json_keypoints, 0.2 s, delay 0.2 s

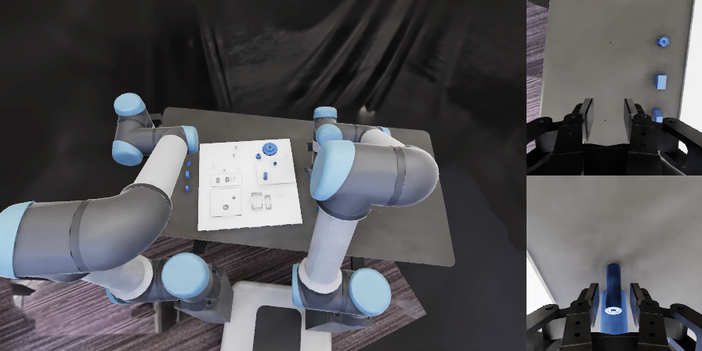R 387 -153 48, -56 -10 -82, 17 -99 0, 29. L 399 447 143, 0 0 -100, 17 -99 0, 28. Camera -151 37 1080, 48 3 -87, 8 -100 1
{"right": {"points": [454.6, -141.7, 146.9, 382.8, -129.3, 48.5, 391.1, -177.3, 48.4]}, "left": {"points": [398.6, 447.3, 263.2, 403.1, 423.7, 143.2, 395.0, 471.1, 143.2]}}

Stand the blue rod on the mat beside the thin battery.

{"right": {"points": [418.4, -147.9, 183.2, 381.9, -129.5, 67.8, 389.9, -177.7, 67.9]}, "left": {"points": [398.7, 447.2, 263.3, 403.2, 423.5, 143.2, 395.0, 471.2, 143.3]}}
